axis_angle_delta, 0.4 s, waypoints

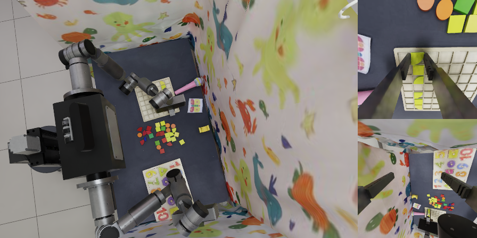R 376 -374 319, 28 -1 -96, -96 1 -28, 92. L 342 124 25, 1 -5 -100, -100 -5 -1, 23. Camera 317 -184 1439, 4 17 -98, 98 -22 0

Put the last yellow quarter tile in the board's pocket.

left position: 0.0 -0.1 -0.2; rotation: 0.42 0.56 -0.72 0.2; gripper: 0.0
